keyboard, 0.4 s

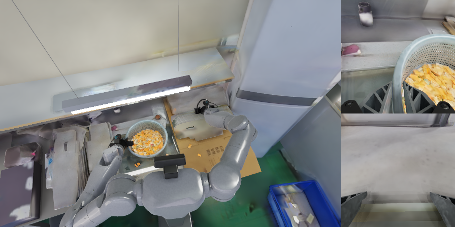R 195 1242 841, -14 67 73, 98 0 19, 82. L -309 1179 567, 6 64 76, 99 -15 5, 14. Camera 1273, -2 84 54, 100 3 0

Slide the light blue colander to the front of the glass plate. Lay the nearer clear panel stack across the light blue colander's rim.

R> d2 f1 s5 L> d6 s20 x14
